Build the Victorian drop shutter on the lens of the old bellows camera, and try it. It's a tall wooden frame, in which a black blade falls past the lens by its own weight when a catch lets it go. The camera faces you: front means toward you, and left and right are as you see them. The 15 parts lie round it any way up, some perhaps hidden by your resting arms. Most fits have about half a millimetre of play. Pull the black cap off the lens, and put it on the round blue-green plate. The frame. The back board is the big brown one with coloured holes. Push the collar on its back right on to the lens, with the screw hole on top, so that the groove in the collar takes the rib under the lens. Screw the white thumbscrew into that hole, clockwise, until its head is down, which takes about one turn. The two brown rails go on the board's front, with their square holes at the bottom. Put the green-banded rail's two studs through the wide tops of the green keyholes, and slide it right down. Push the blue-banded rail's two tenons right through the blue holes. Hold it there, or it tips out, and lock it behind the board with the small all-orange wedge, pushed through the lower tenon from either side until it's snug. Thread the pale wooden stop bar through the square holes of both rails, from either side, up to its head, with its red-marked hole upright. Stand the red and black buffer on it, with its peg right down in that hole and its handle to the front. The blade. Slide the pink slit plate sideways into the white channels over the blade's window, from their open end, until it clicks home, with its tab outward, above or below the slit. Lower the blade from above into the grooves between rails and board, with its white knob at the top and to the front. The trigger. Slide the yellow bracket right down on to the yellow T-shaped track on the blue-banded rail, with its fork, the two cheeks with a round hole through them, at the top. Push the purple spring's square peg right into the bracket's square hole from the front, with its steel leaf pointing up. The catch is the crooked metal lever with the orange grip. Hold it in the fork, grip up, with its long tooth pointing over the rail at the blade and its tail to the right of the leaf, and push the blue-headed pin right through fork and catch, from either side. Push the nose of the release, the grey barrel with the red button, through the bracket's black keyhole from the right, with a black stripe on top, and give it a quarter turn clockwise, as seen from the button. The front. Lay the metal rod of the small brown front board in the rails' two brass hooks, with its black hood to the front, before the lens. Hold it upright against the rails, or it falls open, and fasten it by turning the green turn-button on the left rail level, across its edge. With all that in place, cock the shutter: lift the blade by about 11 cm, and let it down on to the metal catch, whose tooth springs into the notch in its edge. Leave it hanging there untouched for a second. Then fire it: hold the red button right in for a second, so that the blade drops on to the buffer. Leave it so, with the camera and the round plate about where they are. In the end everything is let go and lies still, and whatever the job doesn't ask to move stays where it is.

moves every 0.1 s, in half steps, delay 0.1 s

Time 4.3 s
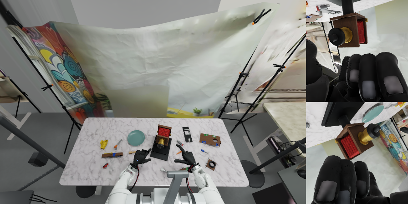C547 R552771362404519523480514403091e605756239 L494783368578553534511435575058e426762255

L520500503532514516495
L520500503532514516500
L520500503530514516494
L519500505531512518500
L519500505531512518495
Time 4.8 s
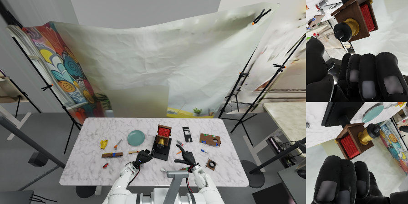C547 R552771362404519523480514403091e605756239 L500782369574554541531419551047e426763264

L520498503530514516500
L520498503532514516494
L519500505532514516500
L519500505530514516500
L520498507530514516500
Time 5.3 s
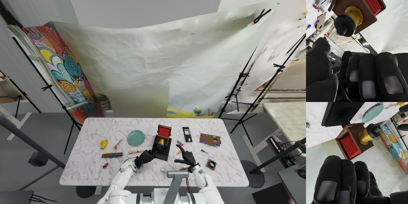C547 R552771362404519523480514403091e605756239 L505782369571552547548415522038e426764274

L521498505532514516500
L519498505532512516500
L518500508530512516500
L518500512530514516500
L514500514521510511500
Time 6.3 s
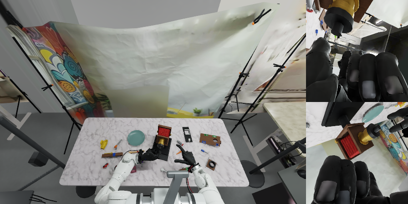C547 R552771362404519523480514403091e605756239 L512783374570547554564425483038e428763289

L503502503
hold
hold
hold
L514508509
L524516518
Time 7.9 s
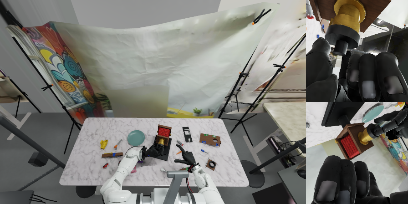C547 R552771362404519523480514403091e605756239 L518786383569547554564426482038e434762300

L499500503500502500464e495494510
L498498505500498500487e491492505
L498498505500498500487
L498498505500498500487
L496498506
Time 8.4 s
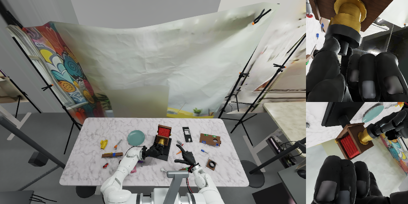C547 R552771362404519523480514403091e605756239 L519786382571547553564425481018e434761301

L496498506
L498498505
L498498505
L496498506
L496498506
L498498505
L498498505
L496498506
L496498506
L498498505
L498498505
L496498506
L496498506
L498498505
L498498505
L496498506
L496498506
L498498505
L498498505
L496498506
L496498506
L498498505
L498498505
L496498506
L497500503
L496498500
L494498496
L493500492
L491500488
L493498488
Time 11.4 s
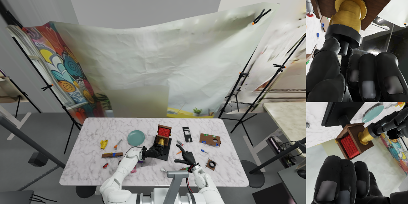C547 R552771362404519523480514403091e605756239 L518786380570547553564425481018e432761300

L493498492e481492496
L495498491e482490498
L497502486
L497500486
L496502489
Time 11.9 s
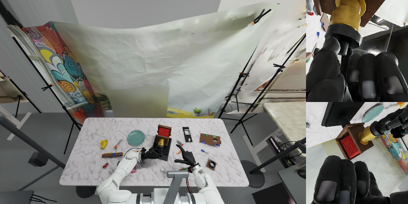C547 R552771362404519523480514403091e605756239 L517786377570547554564425482018e429760298

L498502494
hold
hold
hold
L487500488493496498490
L475500473485492495490
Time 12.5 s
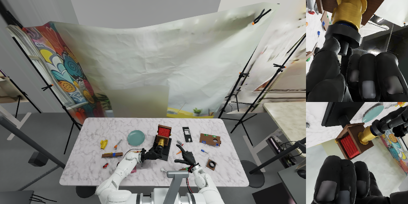C547 R552771362404519523480514403091e605756239 L516786376570547554564425484018e427760296

L457502482476488492490
L444502500471484492490
L441504519469482493490
L445508524469484491490
L452512531469484491490
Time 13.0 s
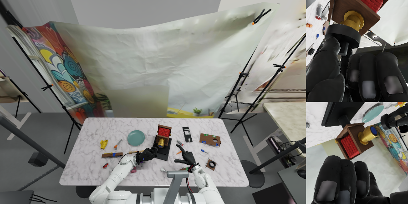C547 R552771362404519523480514403091e605756239 L503787377567555550558419513018e421758288

L455518539469482493490
L459520544469482493490
L460522547469482493490
L464522550471482492490
L467520554470484490490
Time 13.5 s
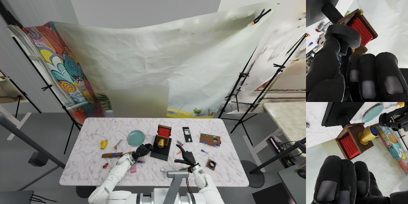C547 R552771362404519523480514403091e605756239 L493793388564564543547424544018e421758288

L466518556470484490490
L463518555471482492490
L463518553469482493490
L463516553469482491490
L461514554470482490490
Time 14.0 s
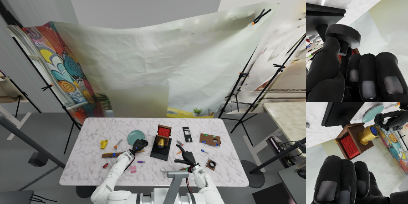C547 R552771362404519523480514403091e605756239 L483798401563570533532438571018e423759291

L461514554471484492490
L461514554471484492490
L459512555470482490490
L457512551470482490490
L457512551471482492490
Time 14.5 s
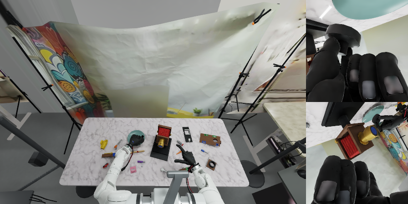C547 R552771362404519523480514403091e605756239 L473804413565573522515459590018e427759298

L458512553471482492490
L458512553470482490490
L459512550470482490490
L462514545473484491490
L477506528484490493490
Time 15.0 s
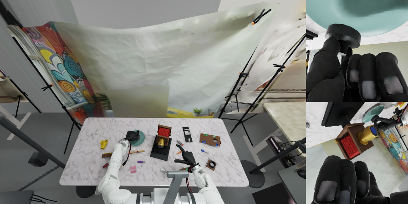C547 R552771362404519523480514403091e605756239 L463809425568572512498485599018e431757306

L485512521487492494490
L489524515483492496490
L491522514483490496490
L492514512488492496490
L497512508495496498490
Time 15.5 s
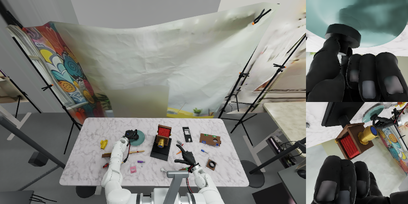C547 R552771362404519523480514403091e605756239 L460814428570571508490498600018e435754313

L498512505
L501512504
L503512503
L503512501
L503510501499500498490
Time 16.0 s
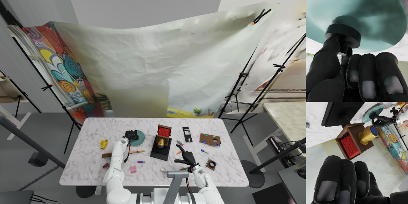C547 R552771362404519523480514403091e605756239 L460817429570571508489499599018e437753316

L503504501
L503498503
L503496503
L503496503
L503496501
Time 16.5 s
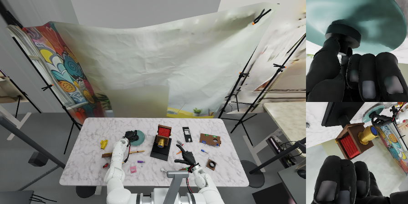C547 R552771362404519523480514403091e605756239 L460818429570571508489500599018e438753317

L503496501
hold
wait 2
L500504500
L500508500
L503508501
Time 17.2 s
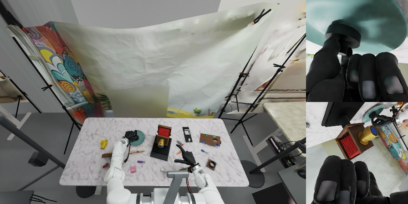C547 R552771362404519523480514403091e605756239 L459819429570570508489500599018e439752317

L503506503
L503506503
L503506501
L502506499
L502506499
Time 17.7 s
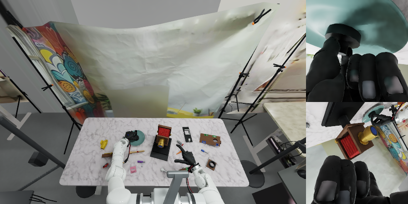C547 R552771362404519523480514403091e605756239 L460820429571570509489499599018e440751319

L500500500
hold
hold
hold
hold
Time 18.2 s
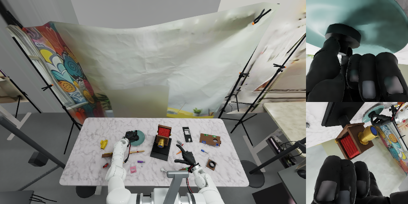C547 R552771362404519523480514403091e605756239 L460820429571570508490499599018e440751319

L498500501502498499529
L498500501502500499529
L500500500500500500517
hold
L503498501
hold
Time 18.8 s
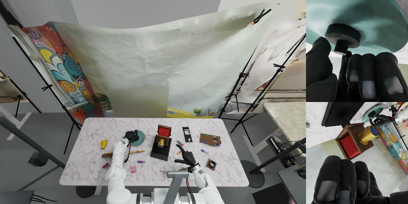C547 R552771362404519523480514403091e605755237 L460820429571570509489499599038e439752318

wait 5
R525490486497506508495 L501480497
R549482472491514514495 L502462493503502501500
R559480469491516514500 L499454492
R559478471491516514494 L501444491510504505495
R561478470489516517494 L502432493517506511495
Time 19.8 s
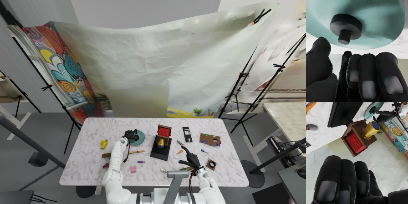C547 R562767357406509531469504405083e604749229 L459811428569571510490495599038e434754311

R558482471491516514500 L503432490518506512500
R557486476491516514495 L504432494518508512495
R560488479489516515495 L503430497518508512495
R559490481491514514500 L502432499517506511500
R563496486491516514495 L501462497509504507500
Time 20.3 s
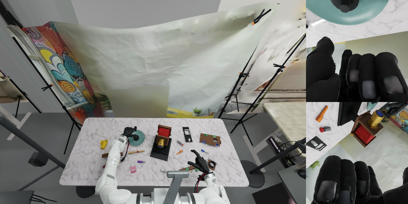C547 R577764351410499544456490411075e601741220 L459793427562576518497479598031e426755304

R569502490489518517495 L501490497
R562504493489516515500
R561510498488516513495
R567512502489516515494
R563514501491516514500
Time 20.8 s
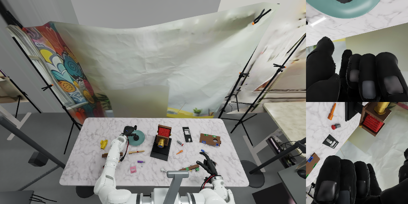C547 R593764350418490557447474420064e599739218 L459792427561577519498478597031e425755303

R562514506491516514495
R568518508489516517495
R564518510491516514500
R563520512490516513495
R566520515489516515495
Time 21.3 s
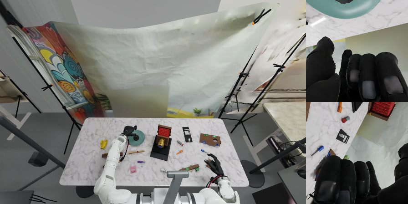C547 R609769352429485569441459431055e601741220 L459792427561577518498478598031e425755303

R566520515491514514500
R564522516491514514495
R567524519489516517494
R563522518491516516500
R561524519491516514495
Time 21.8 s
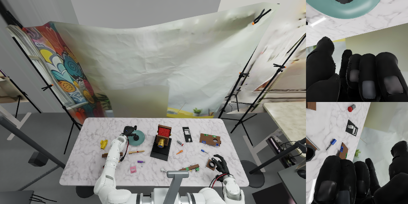C547 R625774356442482580439444443047e605745226 L459792427561577518498478598031e425755303

R563528523489516517495
R560526522491516516500
R558528523489516515495
R560530526489518517495
R555528526491516516500
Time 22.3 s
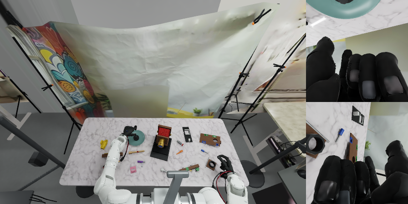C547 R640781362457483589441431458037e609750234 L459792427561577518498478598031e425755303

R551532527489516517495
R555534530489516517495
R549532528491514514500
R548536531489516515495
R548540535489518517494
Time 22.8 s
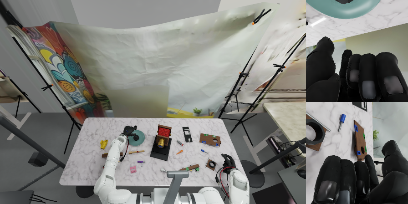C547 R653790369472487595448419473028e613754246 L459792427561577518498478598031e425755303

R543536535491516516500
R542540535489514517500
R543542539489516517500
R540542538491516516500
R539542539489516517500
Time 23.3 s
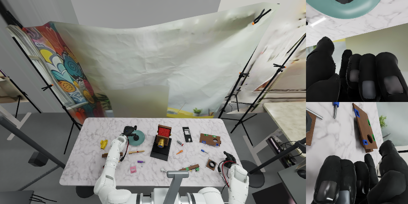C547 R664799379488492599458410487025e616757262 L459792427561577518498478598031e425755303

R542544542488516518500
R539540541491516516500
R536540538491516516500
R530538533491514514500
R527530530492512512500
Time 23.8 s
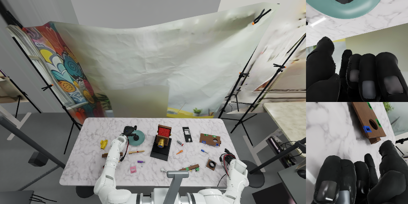C547 R673809389502499600470405500025e618757279 L459792427561577518498478598031e425755303

R521528522492510512500
R515518511494506507500
R505512513497504503500
R496510517497504503500
R494508517
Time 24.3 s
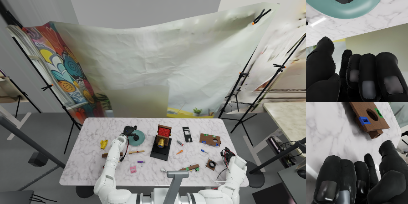C547 R676813394508504600476403506025e618755289 L459792427561577518498478598031e425755303

R492508514497502503500
R494508513
R494508513499502503500
R494508511499504503500
R495506508
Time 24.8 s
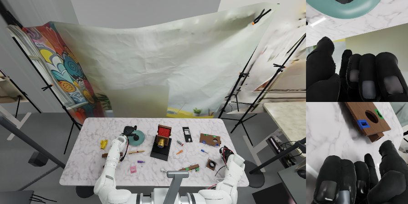C547 R675815397510505599478403507025e618754293 L459792427561577518498478598031e425755303

R497504503e507492502
Re510492498
R503504497
hold
hold
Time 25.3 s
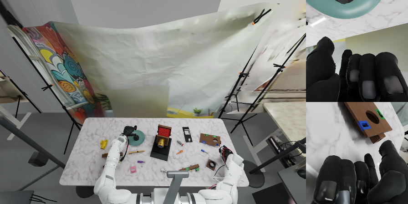C547 R674815397510506599479403508025e618753294 L459792427561577518498478598031e425755303

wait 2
R489502515
R480506525
R476508526499498503500
R484508519
R487504516
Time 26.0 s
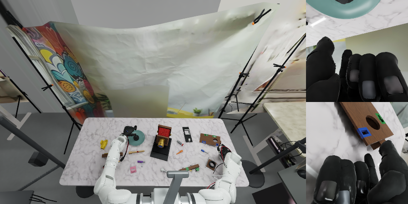C547 R671816402510506599479402508025e617753297 L459792427561577518498478598031e425755303

R486506514
R487506511
R491506510
R493506509
R491504510
